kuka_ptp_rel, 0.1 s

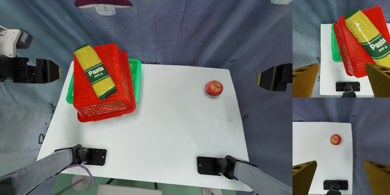R joints -14 78 98 -84 -6 -12, 275 -358 304, 45 1 -89, 0 -100 -1, 93. L joints 13 77 98 -84 6 12, 270 357 310, 46 0 -89, 0 -100 -1, 93. Camera 93 6 612, 34 5 -94, 7 -100 -3

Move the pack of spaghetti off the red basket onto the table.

L: PTP_REL {A1 -1.60, A2 0.41, A3 -0.02, A4 0.17, A5 -1.43, A6 -2.72}
